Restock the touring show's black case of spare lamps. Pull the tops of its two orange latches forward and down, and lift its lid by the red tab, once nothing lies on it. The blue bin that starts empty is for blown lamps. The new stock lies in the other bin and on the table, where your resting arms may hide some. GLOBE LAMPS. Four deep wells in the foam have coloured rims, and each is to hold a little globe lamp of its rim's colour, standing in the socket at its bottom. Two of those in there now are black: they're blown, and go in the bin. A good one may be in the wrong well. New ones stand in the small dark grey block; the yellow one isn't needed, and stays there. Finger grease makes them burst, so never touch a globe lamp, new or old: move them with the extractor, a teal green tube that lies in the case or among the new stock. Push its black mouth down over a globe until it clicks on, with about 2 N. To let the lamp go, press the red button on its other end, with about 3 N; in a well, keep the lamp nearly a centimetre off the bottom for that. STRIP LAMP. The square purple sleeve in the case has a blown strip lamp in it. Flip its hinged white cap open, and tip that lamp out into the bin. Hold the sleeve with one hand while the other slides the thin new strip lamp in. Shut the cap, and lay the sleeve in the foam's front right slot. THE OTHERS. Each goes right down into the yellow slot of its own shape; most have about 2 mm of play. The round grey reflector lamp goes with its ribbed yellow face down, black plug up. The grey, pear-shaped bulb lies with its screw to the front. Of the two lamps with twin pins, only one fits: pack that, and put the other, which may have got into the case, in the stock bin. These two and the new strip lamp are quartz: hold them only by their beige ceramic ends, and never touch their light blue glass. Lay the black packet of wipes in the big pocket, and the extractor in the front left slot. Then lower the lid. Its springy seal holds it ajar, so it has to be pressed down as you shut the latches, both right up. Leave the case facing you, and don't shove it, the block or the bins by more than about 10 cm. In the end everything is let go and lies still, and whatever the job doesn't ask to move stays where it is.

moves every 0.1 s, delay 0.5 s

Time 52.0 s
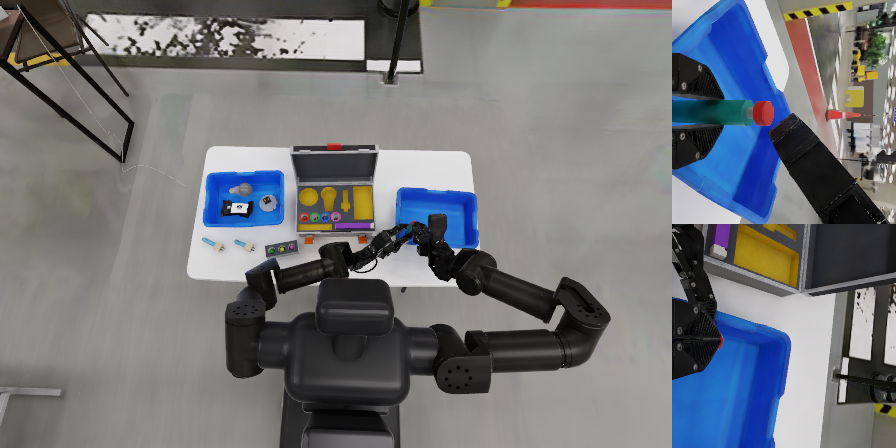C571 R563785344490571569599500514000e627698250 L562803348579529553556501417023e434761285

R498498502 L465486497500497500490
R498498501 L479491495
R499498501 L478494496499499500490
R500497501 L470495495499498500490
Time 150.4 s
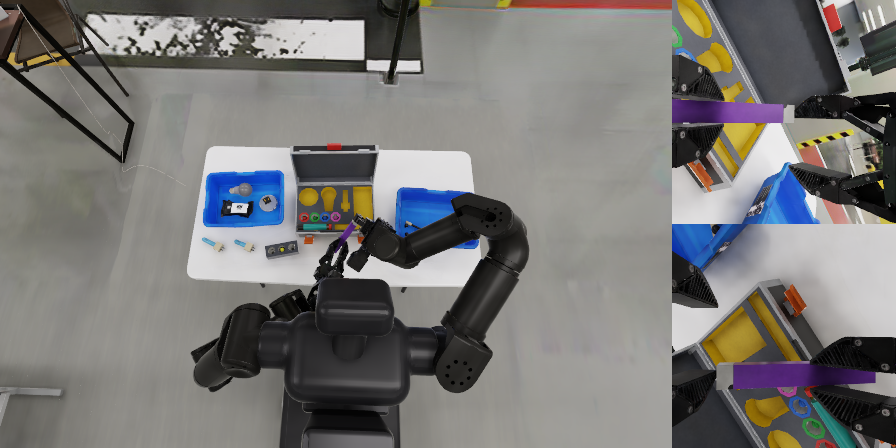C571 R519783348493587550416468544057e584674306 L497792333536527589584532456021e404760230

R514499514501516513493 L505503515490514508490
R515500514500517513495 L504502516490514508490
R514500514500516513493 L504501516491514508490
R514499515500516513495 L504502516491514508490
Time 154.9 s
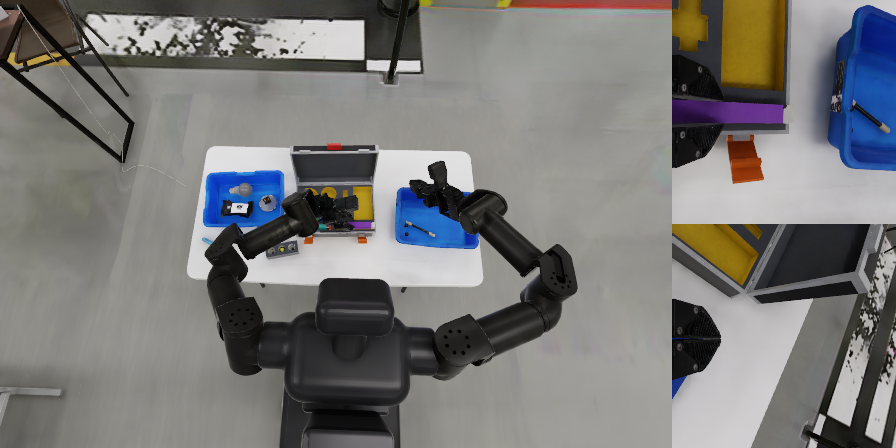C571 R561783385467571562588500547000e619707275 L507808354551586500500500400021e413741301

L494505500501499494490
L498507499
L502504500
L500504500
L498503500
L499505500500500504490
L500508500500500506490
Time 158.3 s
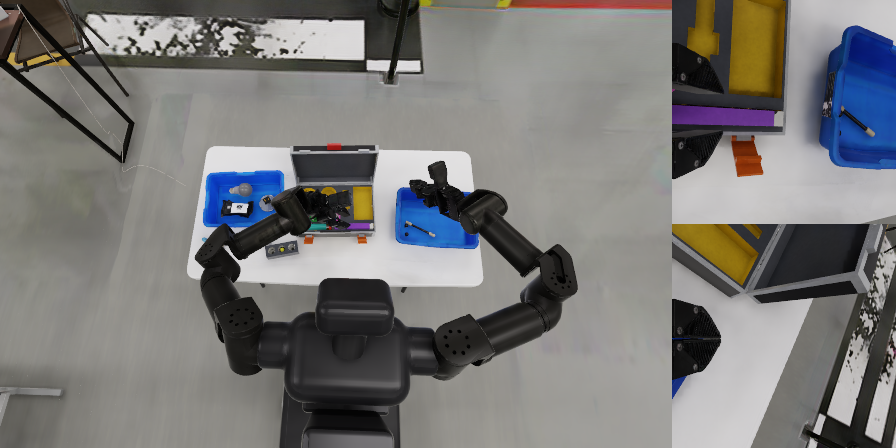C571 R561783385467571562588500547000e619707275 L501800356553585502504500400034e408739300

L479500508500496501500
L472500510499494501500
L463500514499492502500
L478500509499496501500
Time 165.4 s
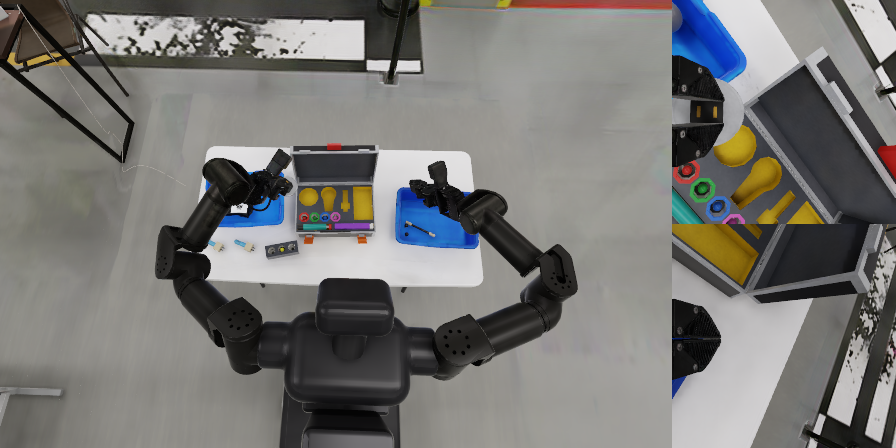C571 R561783385467571562588500547000e619707275 L450771381521586546580512441020e392723297

L511528509496497499490e511493511
L506517507497498500490
L503513505
L503512505
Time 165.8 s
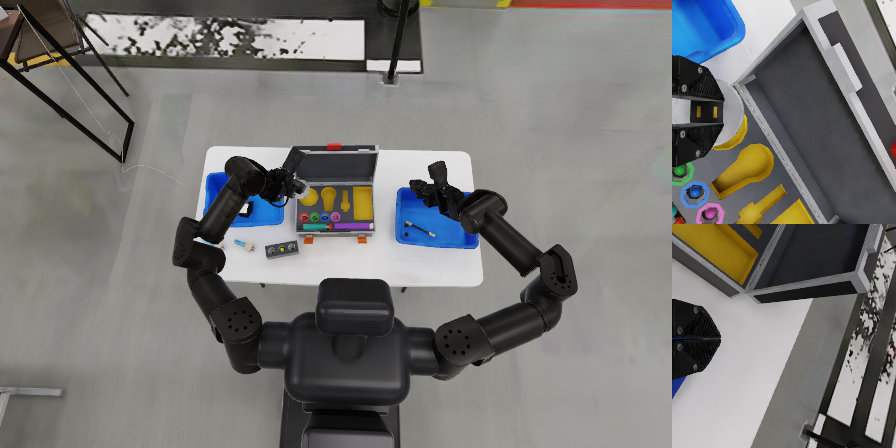C571 R561783385467571562588500547000e619707275 L459783384520589541585505447020e401726303

L502514503
L502512502e501497502
L503508502499500500490e501495503
L500505503
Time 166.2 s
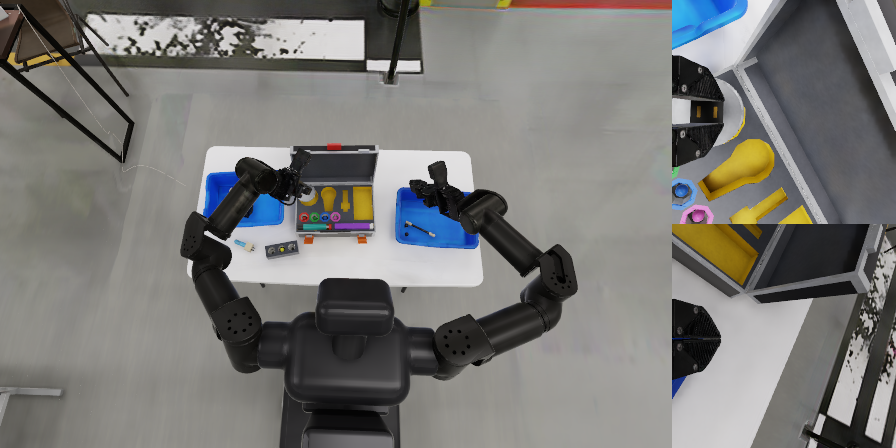C571 R561783385467571562588500547000e619707275 L463794386520591536586501450020e405726306

L501503504
L502504504
L502505503
L502505502
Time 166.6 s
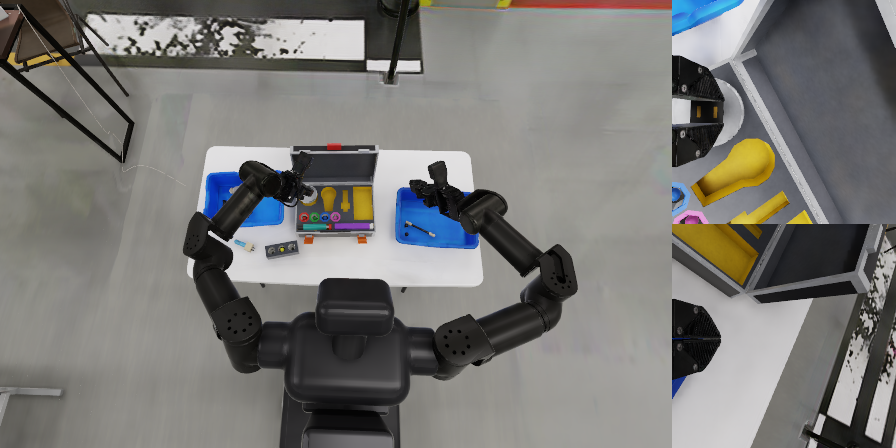C571 R561783385467571562588500547000e619707275 L464800387520591535586501450020e406726306

L502501502
L502498502
L502497502
L501497502
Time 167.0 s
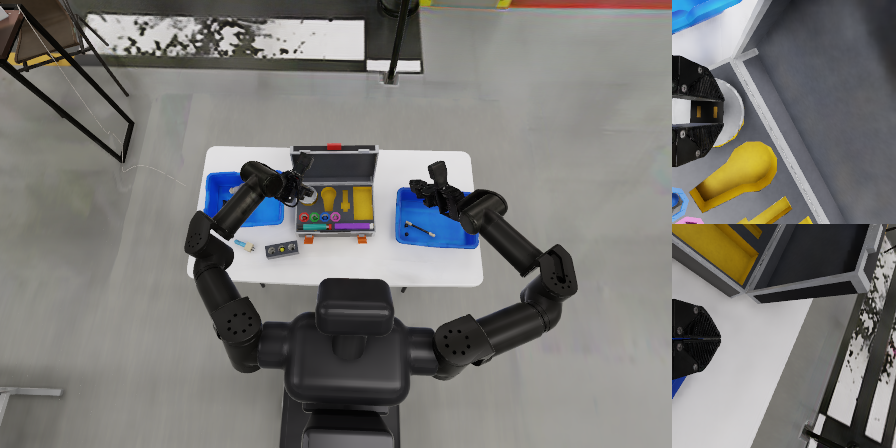C571 R561783385467571562588500547000e619707275 L463803387519592535586501450020e406726307

L501497503
L501497503
L501497503
L501498502
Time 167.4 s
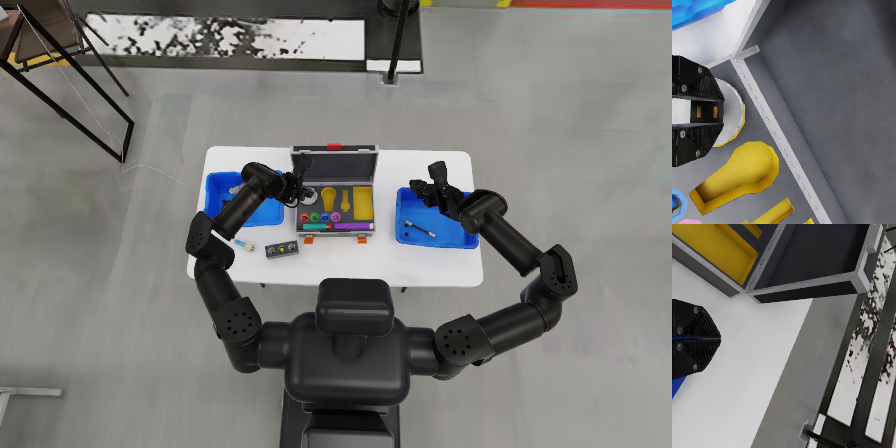C571 R561783385467571562588500547000e619707275 L464804387519592535586501450020e407727307

L501498501
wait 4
L500502498501500498490
L499504496502500497490
L497505495
L498505497
L500505499
L499507499
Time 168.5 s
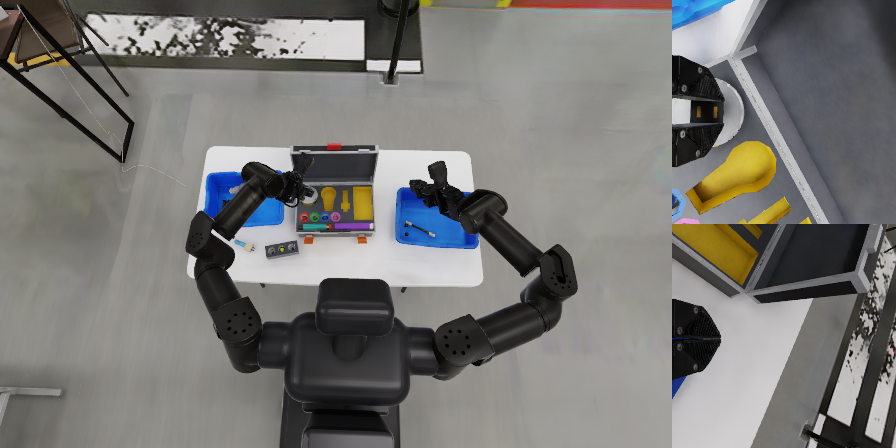C571 R561783385467571562588500547000e619707275 L464803388520591536586501450020e407727307

L499509498
L499509498
L500510498
L500508498
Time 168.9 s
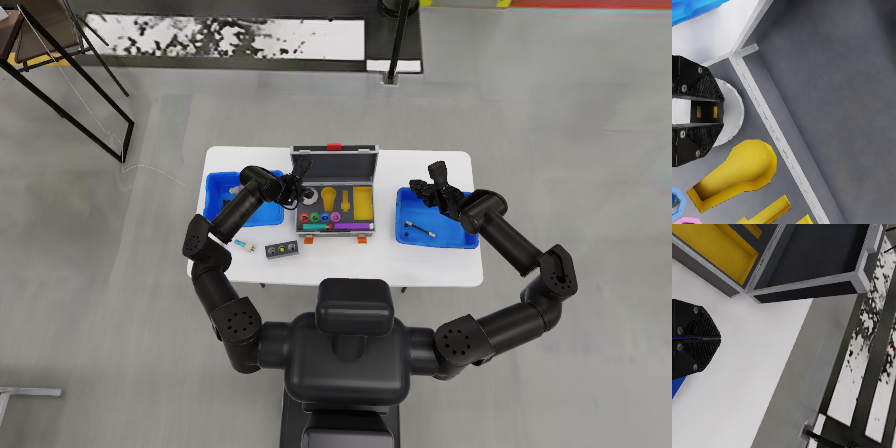C571 R561783385467571562588500547000e619707275 L464804387522590537586500450020e405728305

L500508498
L500509498
L499508498
L499508498
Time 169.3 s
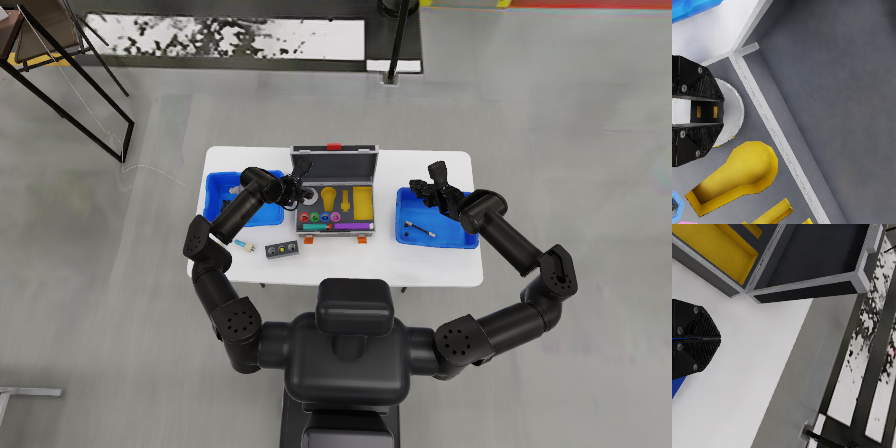C571 R561783385467571562588500547000e619707275 L464806387522590537587500450020e405728305

L500509499
L500508498
L500505498
L499503498
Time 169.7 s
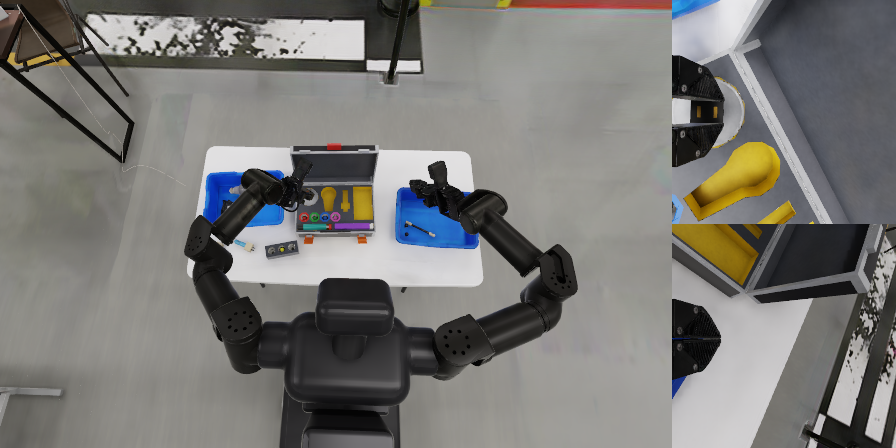C571 R561783385467571562588500547000e619707275 L464809387522590537587500450020e405729305

L499503498
L499503498
L499502499
hold
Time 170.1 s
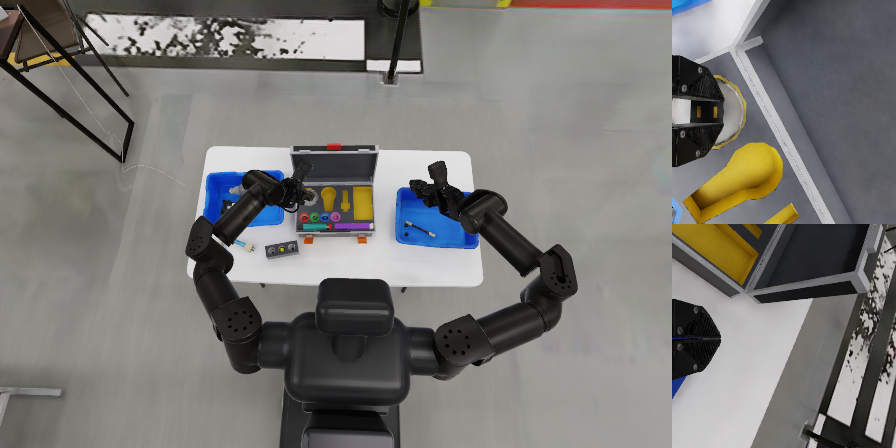C571 R561783385467571562588500547000e619707275 L464810387522590537587500450020e406730304

hold
L499501499499500500514
L499501499499500500514
L500500500500500500512
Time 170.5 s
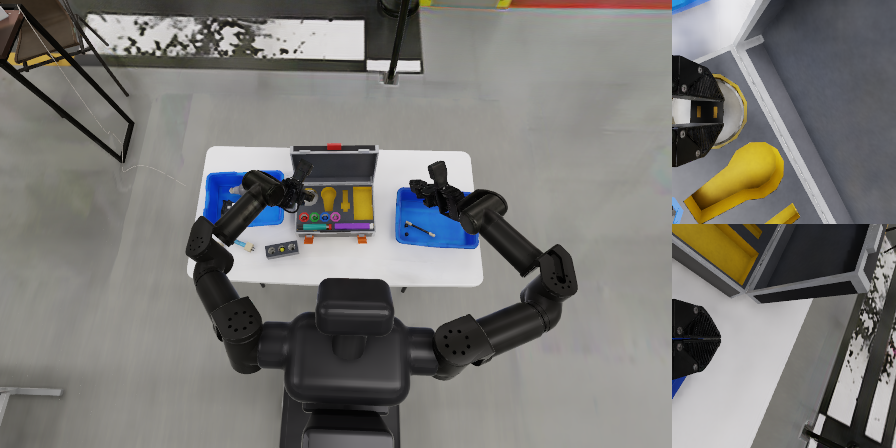C571 R561783385467571562588500547000e619707275 L464811387522590537586500450020e406730304

L501498501501500500505
hold
hold
hold
hold
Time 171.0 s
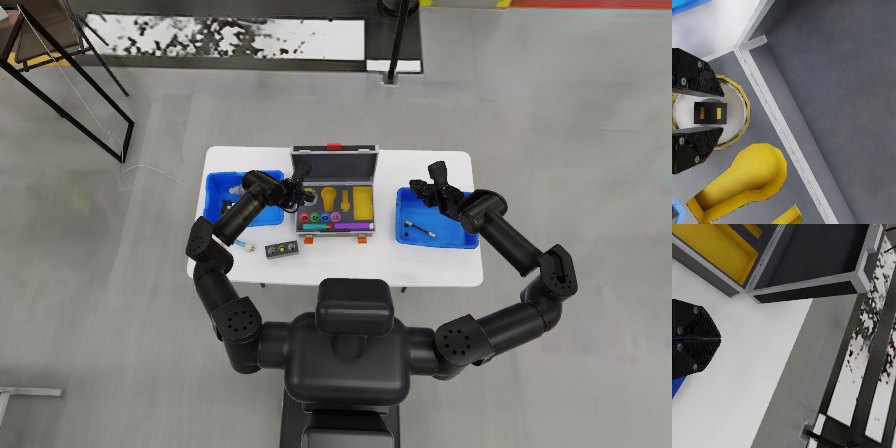C571 R561783385467571562588500547000e619707275 L464812386522591536587499450030e405730304

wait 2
L499478499500499500500
L497455498500497500500
L489453495501490499500
L481467488501484499500
L475485480499482499505
L476488480499482499505
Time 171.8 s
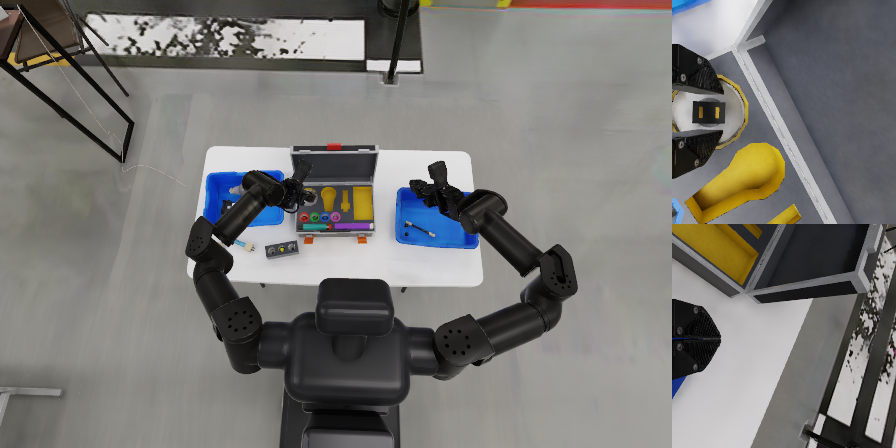C571 R561783385467571562588500547000e619707275 L464810386521591536587499450033e405730304

L476491480499482500506
L477492480500482500500
L477494479500482500500
L476495479500481499500
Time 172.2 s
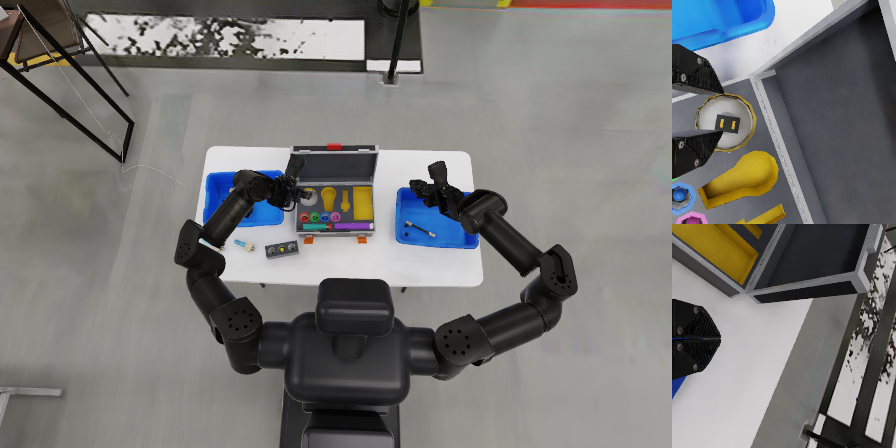C571 R561783385467571562588500547000e619707275 L458795382515590540594500466033e399729300

L477497479500482499500
L476499478499482500500
L477501478499482500506
L476502479500481500506
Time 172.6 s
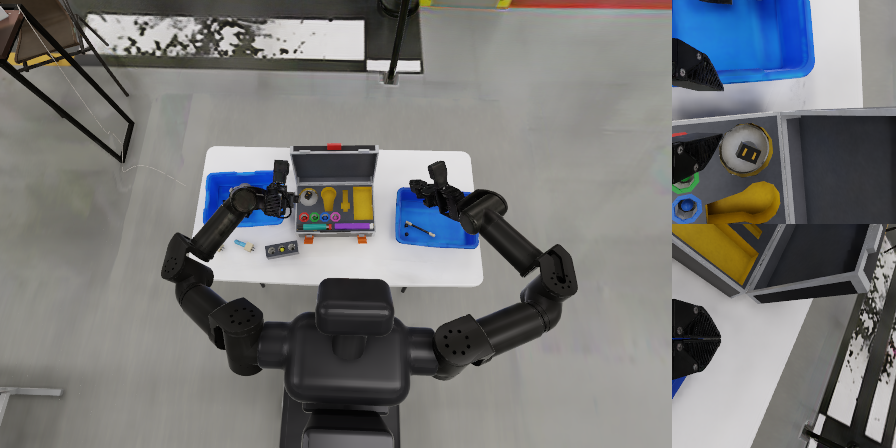C571 R561783385467571562588500547000e619707275 L447791375504591542600499492039e391731291

L476503479500481500507
L477504479499482500500
L476506479499482500500e487488486
L476508479500482500500e488486487
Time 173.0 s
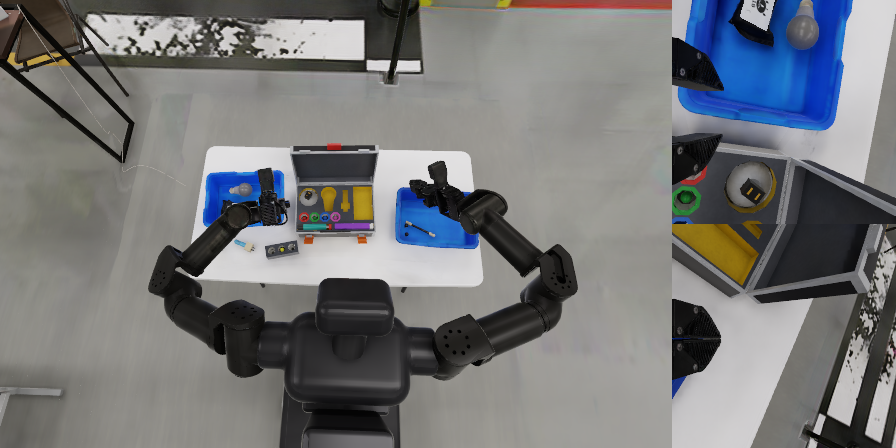C571 R561783385467571562588500547000e619707275 L437790366493591541598499520040e384731281

L476512478500482500500
L477515478499482500500
L476519478499482500506
L477521480499482500506
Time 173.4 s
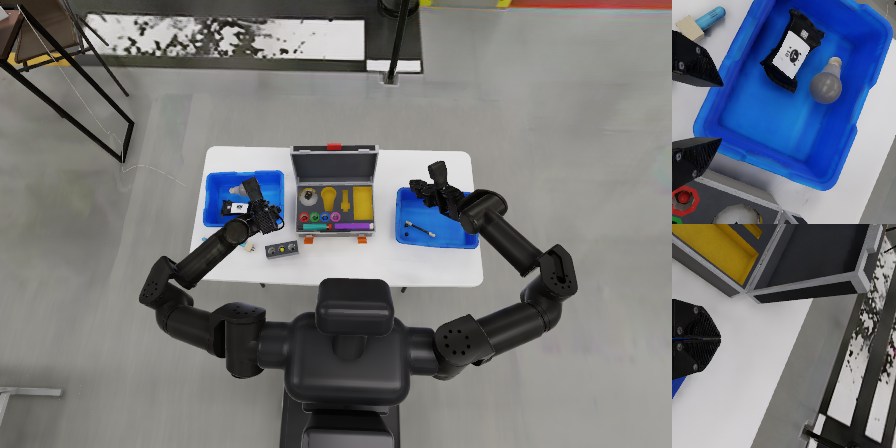C571 R561783385467571562588500547000e619707275 L427791358482591537589499546047e379730274

L486515486499489500505
L487518488499490500500e499498498
L485522487500488500500e499499498
L484522487500489500500
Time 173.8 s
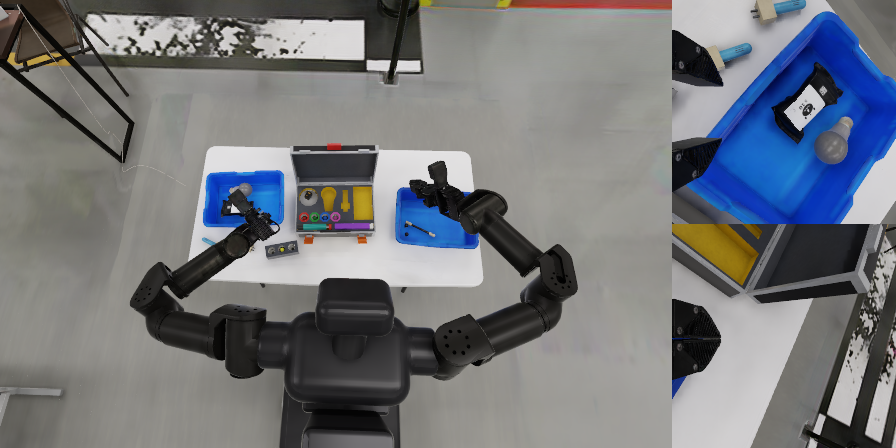C571 R561783385467571562588500547000e619707275 L416795350473591531573499568048e376727269

L488518490500491500500
L489516491499493500500
L493514493499494500500
L494511495500495500500
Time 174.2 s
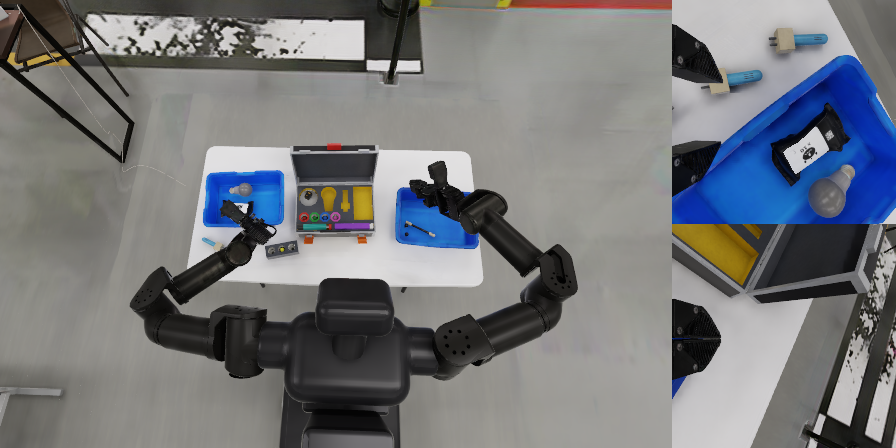C571 R561783385467571562588500547000e619707275 L410802344468591525559499581053e375727266

L496509495500496500500
L496508496500497500500
L497507497500497500500e500497504
L497507497e499496505
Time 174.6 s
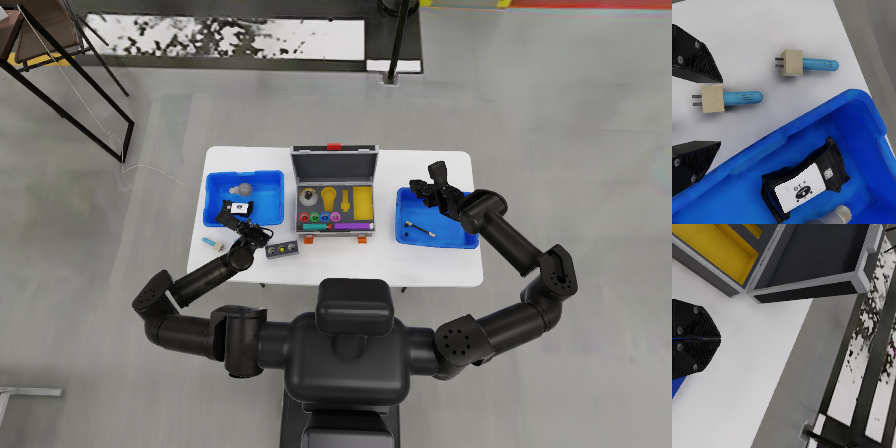C571 R561783385467571562588500547000e619707275 L404809340465591520548499588053e376729265

L496506498500498500500
L497504499
L499502500
hold
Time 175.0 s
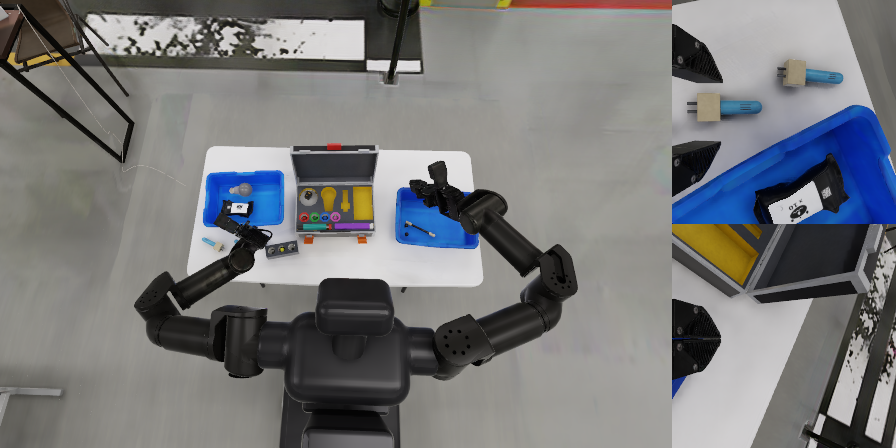C571 R561783385467571562588500547000e619707275 L403812338464591518543499590053e376730264

hold
hold
hold
L502514500
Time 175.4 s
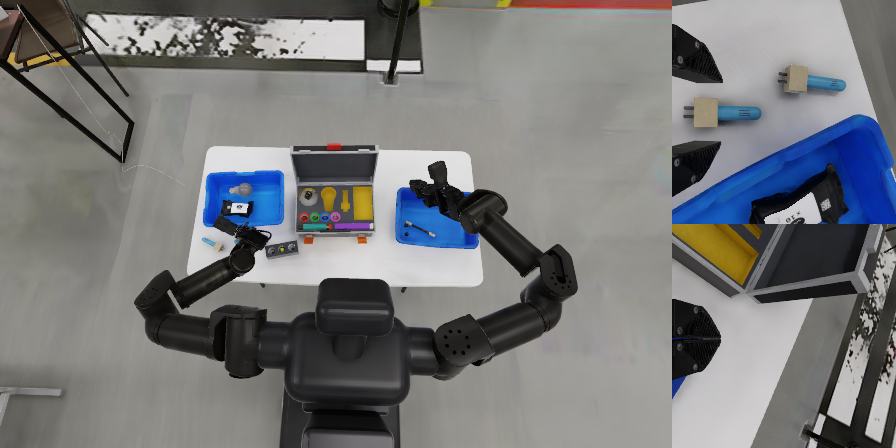C571 R561783385467571562588500547000e619707275 L401814337463591517541500591053e376729265

L503527499
L502530497
L500525498
L500516500
L500511499
L500504500500499500466
L500502500500499500466
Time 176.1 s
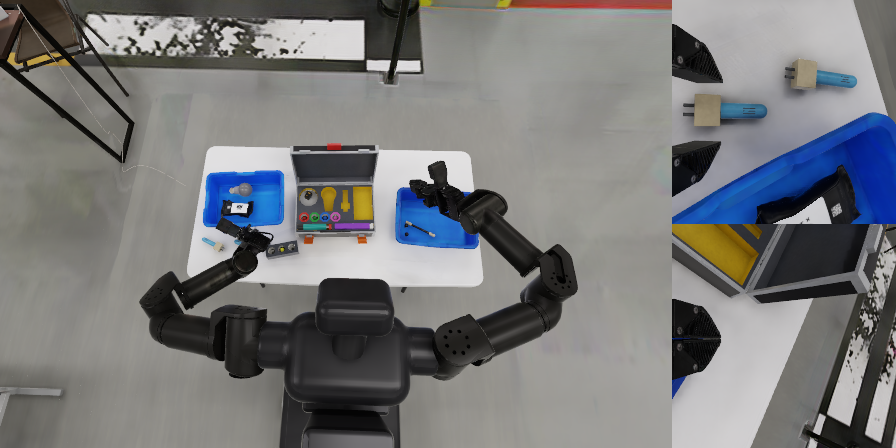C571 R561783385467571562588500547000e619707275 L402820338463591517541499591053e378732265

L500500500500500500474
L499500500500500500487
L500500500500500500487
L500500500500500500487
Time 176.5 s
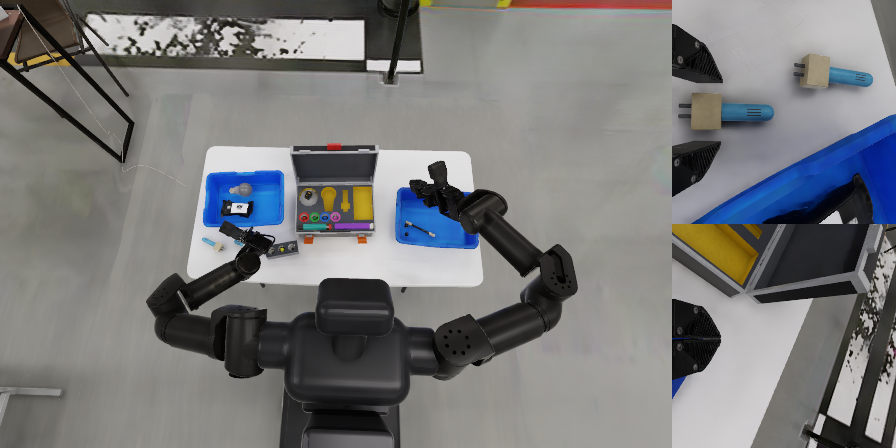C571 R561783385467571562588500547000e619707275 L402826337463591517541499591050e380736265

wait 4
L504478499502502500490
L508456497504504500490
L518454496509510498490
L527467492512514497490
L532475487512515497490
L534476487512515497490
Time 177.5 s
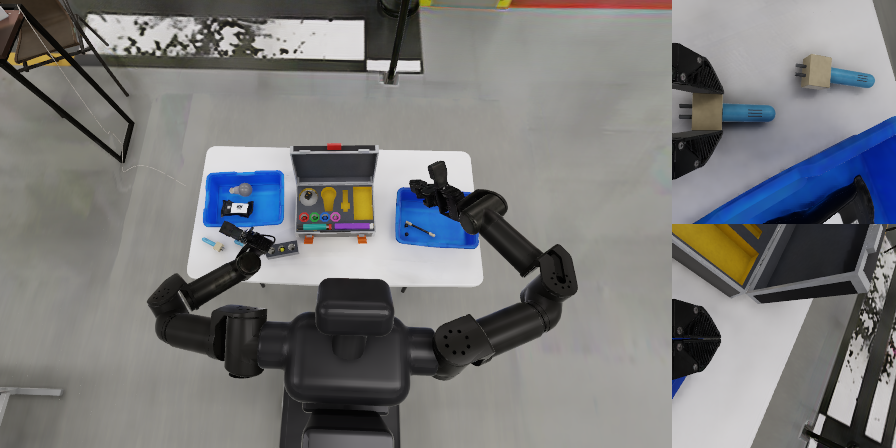C571 R561783385467571562588500547000e619707275 L403826337463592517540499591034e379735265

L534479491510515498490
L534483494508514499490
L528486497507511499490
L529489499505510500490
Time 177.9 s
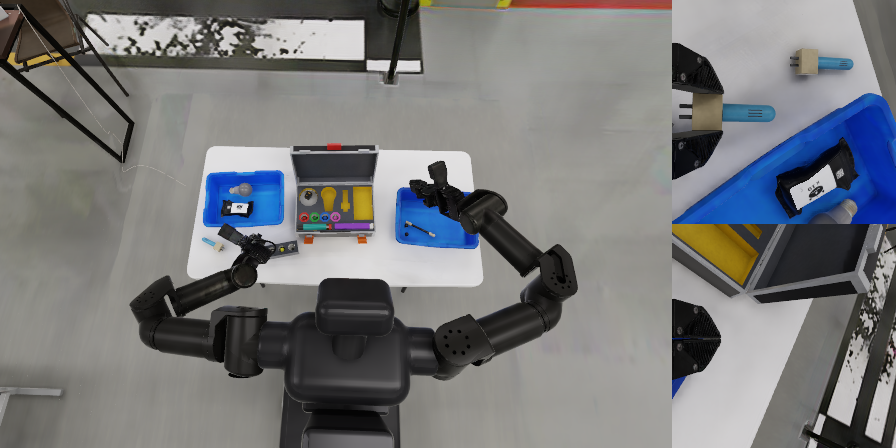C571 R561783385467571562588500547000e619707275 L410810335469589534553486584034e373726261

L533490502505511502490
L538488505505512502490
L523492504503507501490
L522494507502506501490
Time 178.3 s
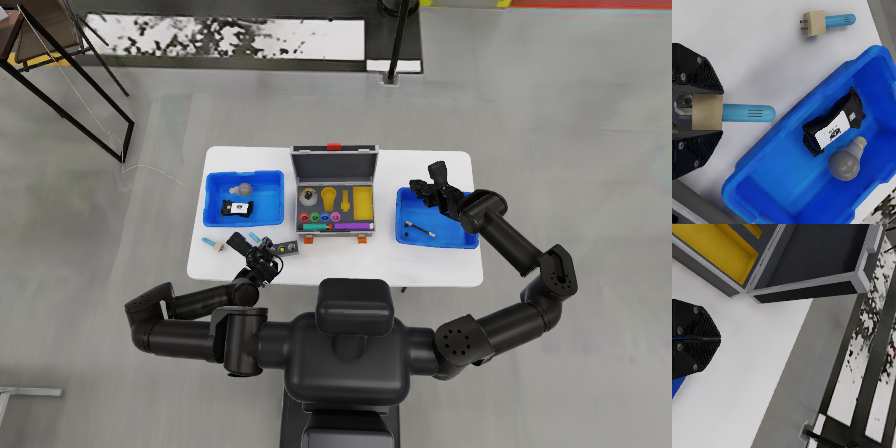C571 R561783385467571562588500547000e619707275 L423802333479583552568474569034e372723258

L529495510502509503490
L536493513503510503490
L524494510502506502490
L524496511501506503490
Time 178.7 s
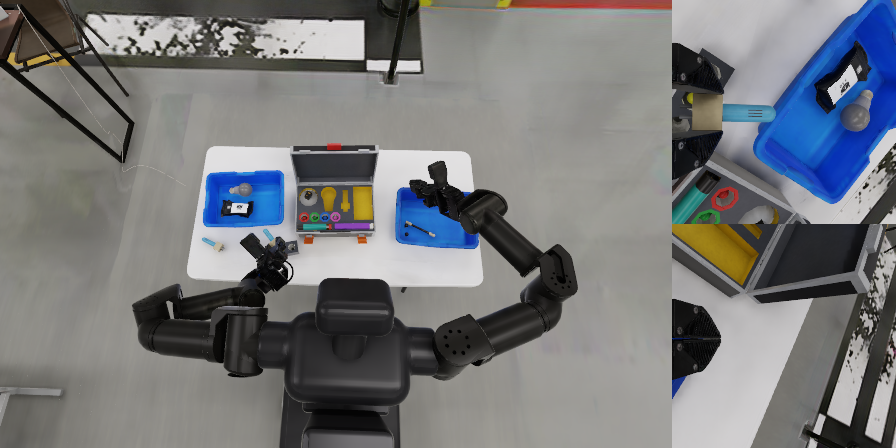C571 R561783385467571562588500547000e619707275 L435798334486579560578472556034e374728258

L529497514501508504490
L535496517501509504490
L523497512501506503490
L523498514500506502490e517515512
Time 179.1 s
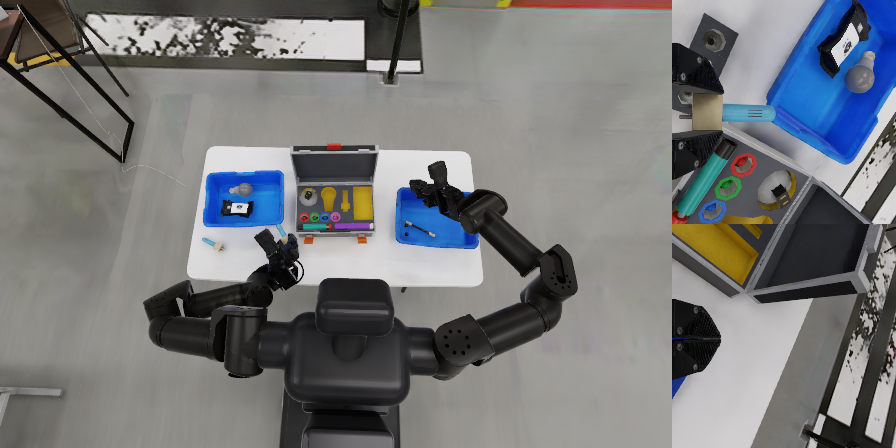C571 R561783385467571562588500547000e619707275 L446797337490577563585473546034e378734262

L527500517498507504490
L532497522499507504490
L522496517500505503490
L521500516498505503490
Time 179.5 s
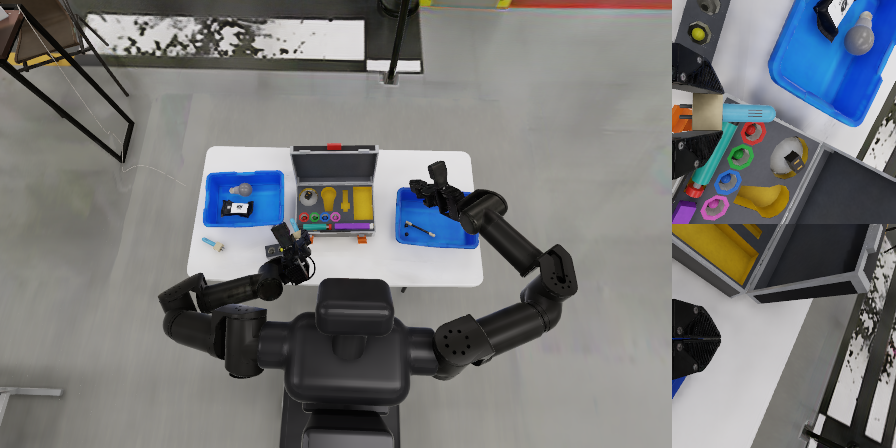C571 R561783385467571562588500547000e619707275 L458796342493576564590478536034e385741268

L525502520497506503490
L530500525497507503490
L519500518498504503490
L518500519497504503490
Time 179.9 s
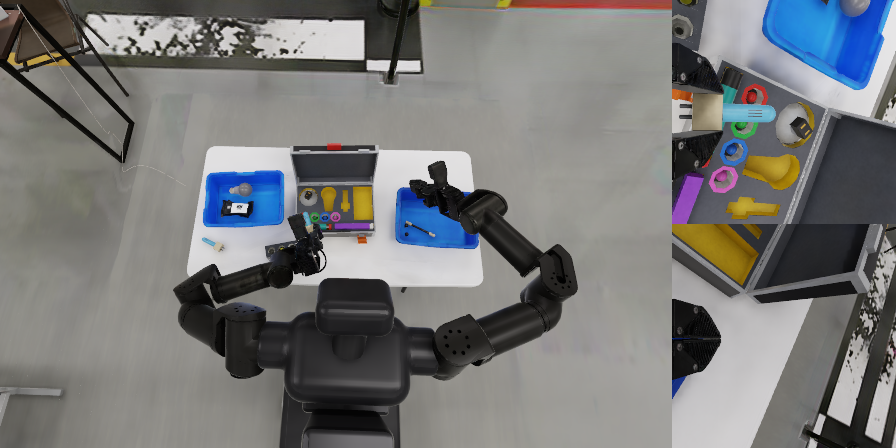C571 R561783385467571562588500547000e619707275 L468796348495578563595483528034e393747275

L523504522495506503490
L527502528495507503490
L518500520497504502490
L517501521496504502490
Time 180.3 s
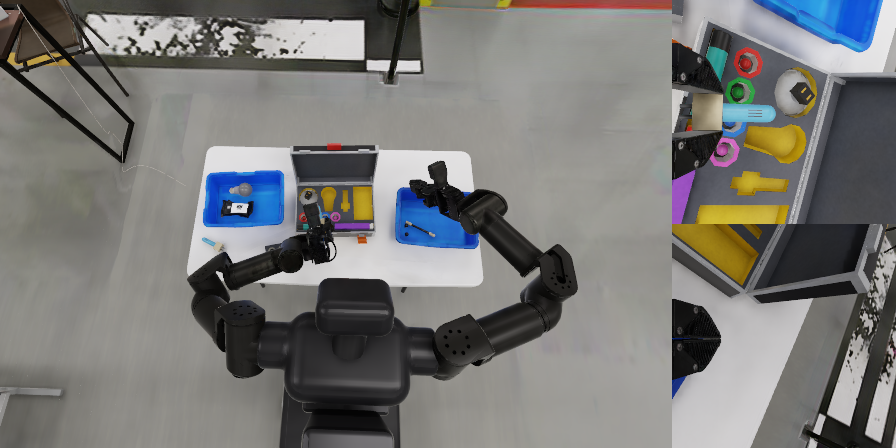C571 R561783385467571562588500547000e619707275 L478798354497581559597488520034e401749284

L521505524494505503490
L523502528494505503490
L517501521496504502490e521482524
L511505516497503501490e515484518
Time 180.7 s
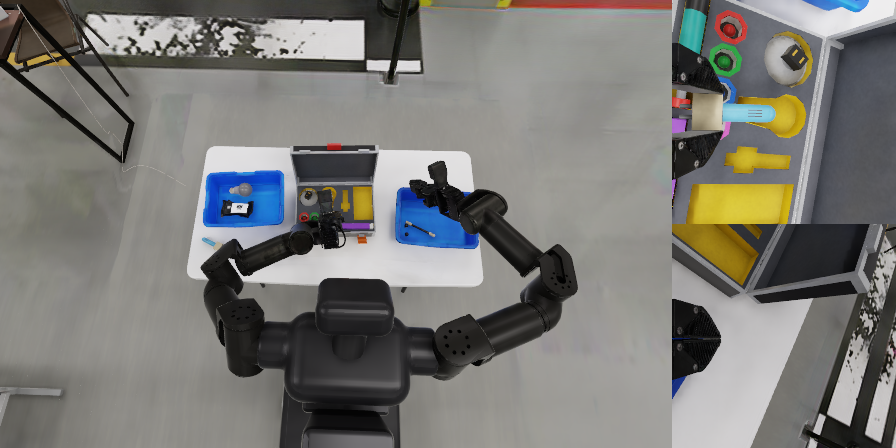C571 R561783385467571562588500547000e619707275 L487800362498585553599494513034e411748293

L508509513498502502490
L508509510498502501490
L507507508498502501490
L504505508
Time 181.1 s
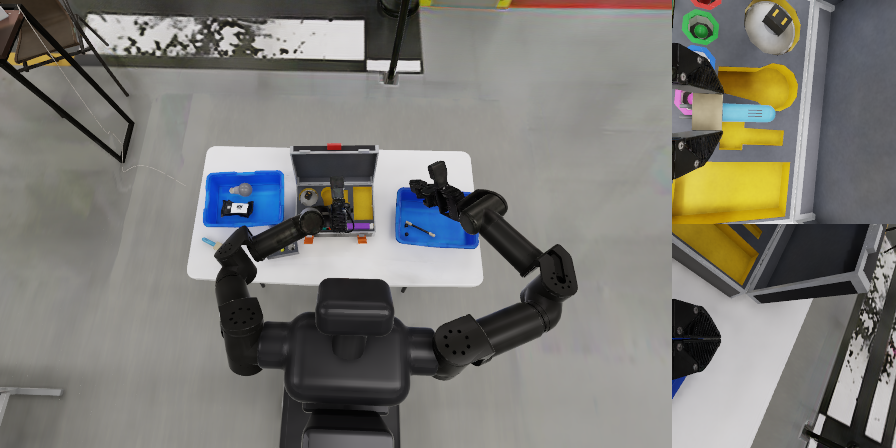C571 R561783385467571562588500547000e619707275 L495802370499589546600497506034e420744302

L505503506499501501490
L504503505e505490508
L504503506e504489509
L503503507500501501490
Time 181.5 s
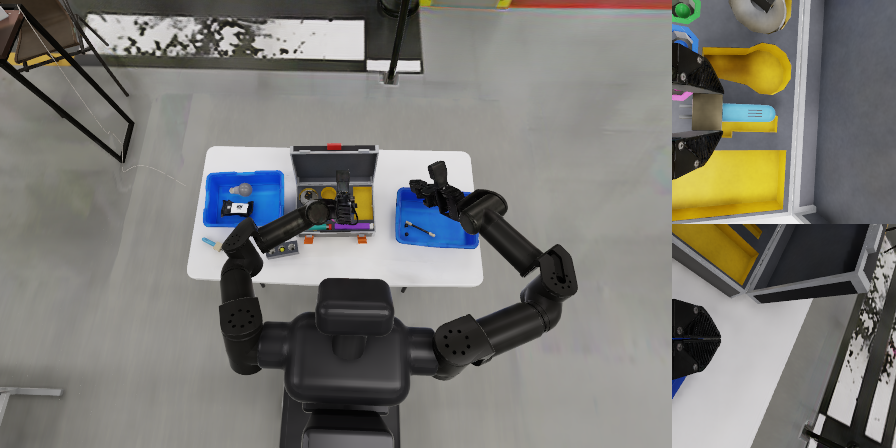C571 R561783385467571562588500547000e619707275 L498806374500591542600499503034e426740306

L503502505
L503499503
L501499502
L501498501
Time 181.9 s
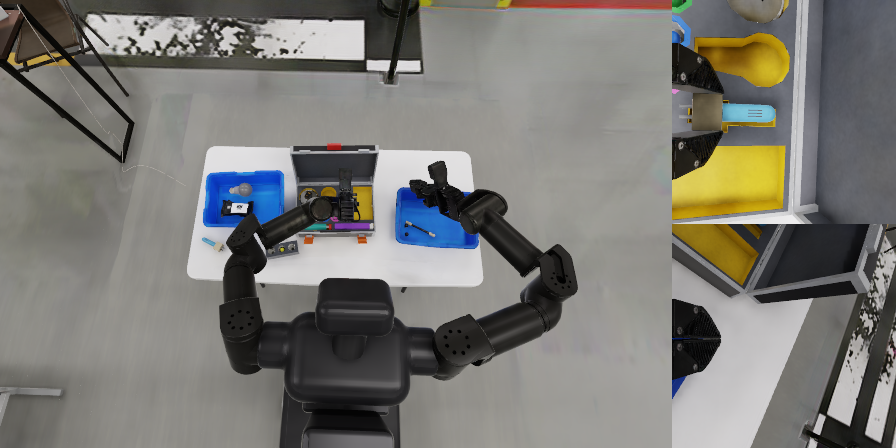C571 R561783385467571562588500547000e619707275 L500808376499591540600500502034e429738308

L501498501
L501498501
L501498501
L501498501
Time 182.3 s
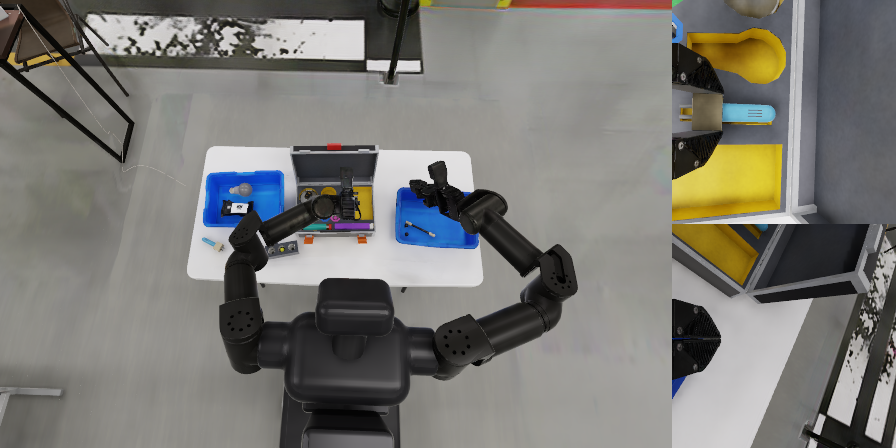C571 R561783385467571562588500547000e619707275 L501809378499592540600500502034e430737310

hold
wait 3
L500502499499501499490
L500504497499502499490
L499505498
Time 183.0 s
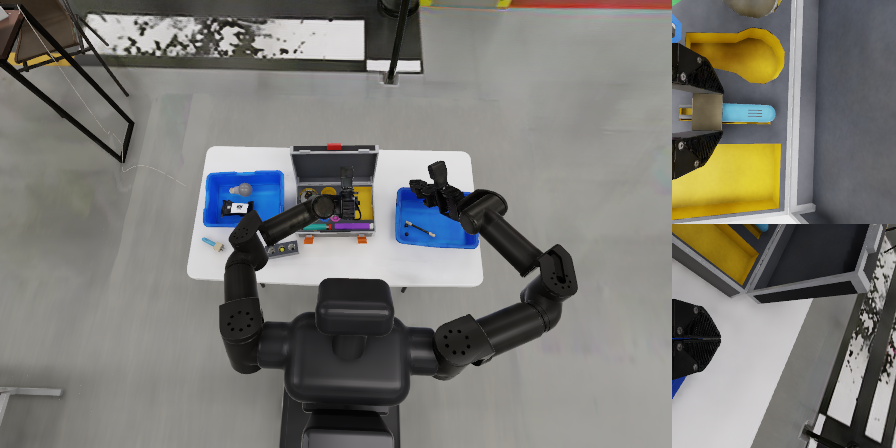C571 R561783385467571562588500547000e619707275 L501809378499592540600500502034e430737310

L498505499
L498506499
L498507499
L499508499e500497502
L499508499e500496502
L500500500
